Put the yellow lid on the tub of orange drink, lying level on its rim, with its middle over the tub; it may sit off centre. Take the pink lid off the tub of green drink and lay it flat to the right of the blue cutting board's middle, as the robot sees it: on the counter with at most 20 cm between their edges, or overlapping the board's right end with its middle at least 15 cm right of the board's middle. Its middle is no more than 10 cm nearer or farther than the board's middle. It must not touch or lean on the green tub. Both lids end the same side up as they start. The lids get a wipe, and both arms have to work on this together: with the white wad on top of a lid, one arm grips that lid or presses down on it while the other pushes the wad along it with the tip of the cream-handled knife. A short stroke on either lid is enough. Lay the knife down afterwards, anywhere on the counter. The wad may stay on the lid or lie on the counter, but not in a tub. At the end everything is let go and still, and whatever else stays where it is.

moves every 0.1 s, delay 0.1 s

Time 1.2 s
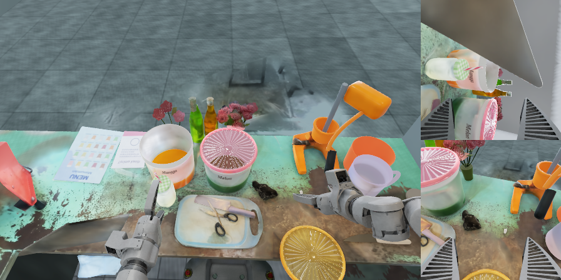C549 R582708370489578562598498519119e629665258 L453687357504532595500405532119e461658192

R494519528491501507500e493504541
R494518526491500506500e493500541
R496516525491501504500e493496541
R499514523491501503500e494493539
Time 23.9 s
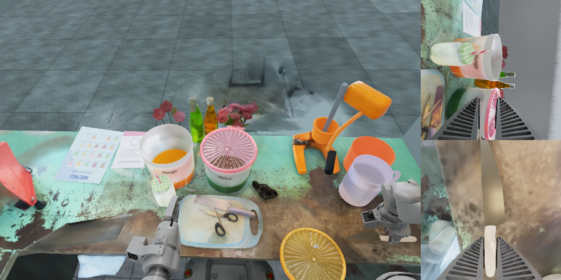C549 R663751344536593500506498600021e640623276 L466692355504532595500405532029e448655190

R500495502501500498490 L499501499e488500501
R500495502 L500501498
R500496502
R500495502500501499490 L500501499
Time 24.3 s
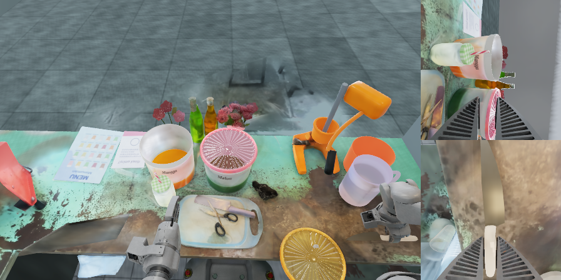C549 R663750344538593500505498600021e640622276 L466692355504532595500405532029e446655191

R500496501
R499496502500500498490 L501501499
R499497500
R499497499
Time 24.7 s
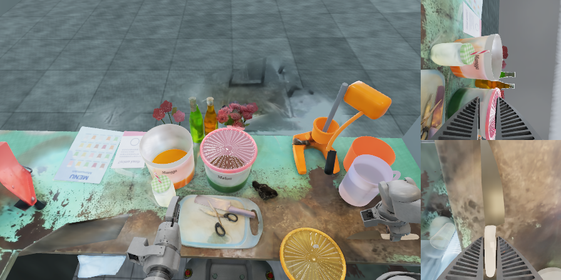C549 R663748345540592500505498600021e640622277 L466692355504532595500405532029e446655191

R500498500
R500498502
R500498502
R500498502
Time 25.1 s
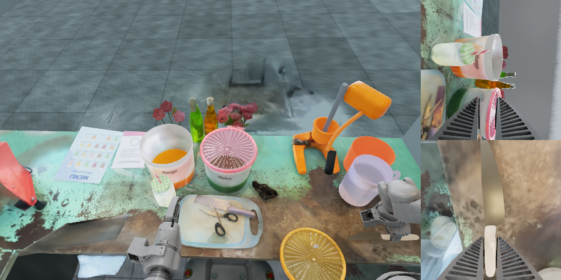C549 R663748344540592499505498600021e640622277 L466692355504532595500405532029e446655191

R500498502
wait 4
L508499504502502501500e496505503
L528495512507508503500e485516511
L554491520513517505500e471529523
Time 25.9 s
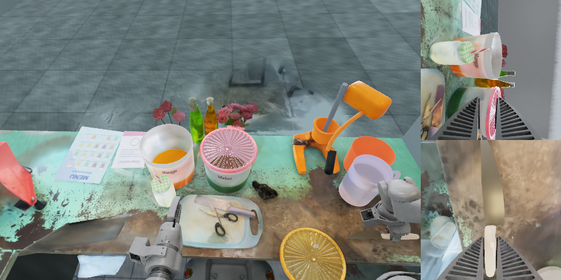C549 R663747344540592500505498600021e640622277 L468692355504531595501405531029e445656191

L577488523519524507500e459538537
L590489519523529510500e450543552
L591495511525532514500e445540564
L581505503525533516500e444531573
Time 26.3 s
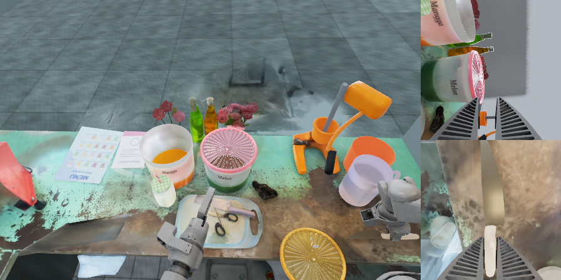C549 R663747345540592500505498600021e640622277 L500689361536505593517401499029e428670208

L564515498523532517500e447520577
L542523497520529518500e453508574
L521526500517523517500e461498565
L507523503512517514500e471494551
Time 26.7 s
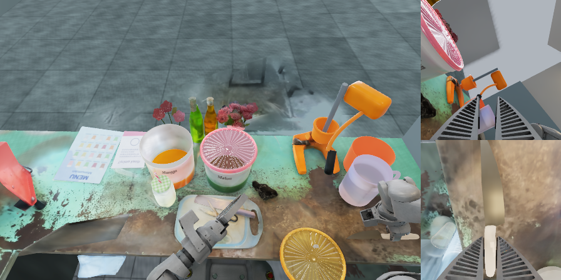C549 R663747345540592500505498600021e640622277 L521694359569491572527411463029e411678234

L499514504507510509500e483494531
L499505503503504504500e493497513
hold
hold
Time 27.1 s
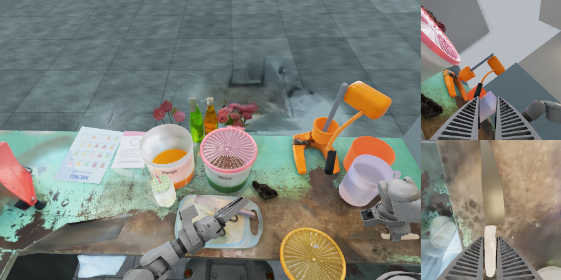C549 R663747344540592500505498600021e640622277 L523700360580493559531420448029e404676248

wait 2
L502501500501501500500e501501502
L507502502503502501500e504506507
L514502506505504502500e509512513
L523502509508507502500e515518521
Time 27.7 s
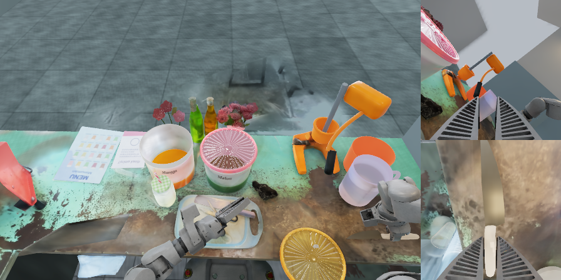C549 R663747344540592500505498600021e640622277 L525701360582493557531422445029e406677251

L533503511510509502500e520522529
L542503512512511503500e525523538
L550502510513514504500e529522546
L558502508513516505500e533518554
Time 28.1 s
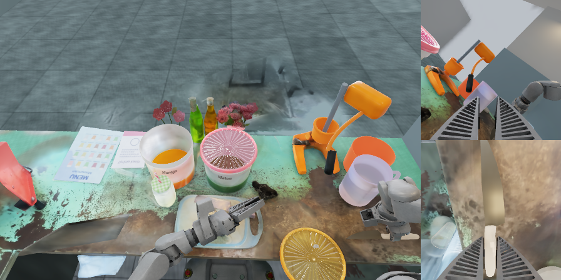C549 R663747344540592500505498600021e640622277 L540705361590490542525433430029e415685263

L566502504514519506500e537513561
L569502499514522508500e540506567
L568502495514524510500e542497571
L564504491514525512500e543488571
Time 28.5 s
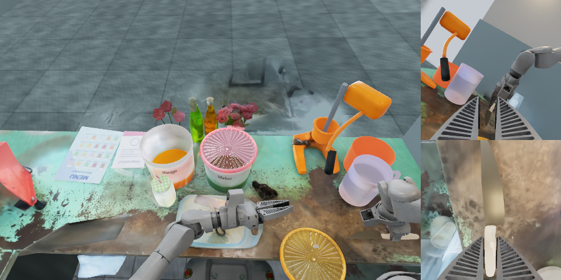C549 R663747344540592500505498600021e640622277 L566711357599495512508450414029e430689285

L556506489514525514500e543479569
L545508489514524516500e542471564
L533509491513522517500e540465558
L521510495512520518500e538462550
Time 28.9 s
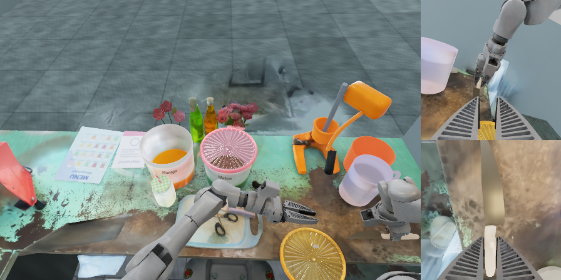C549 R663747344540592500505498600021e640622277 L586718350596519478485466407029e447681310

L510510499511517518500e535461542
L504507503509514516500e530463534
L499505505508511514500e525467526
L498502505506508511500e519474518
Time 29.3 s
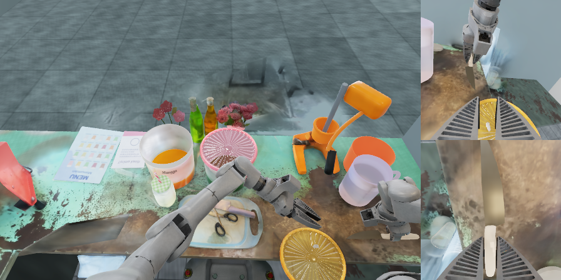C549 R663747344540592500505498600021e640622277 L589725348580546462471475408029e460668325

L498499504504505506500e511484510
L500498502501502502500e505494504
hold
L501498499
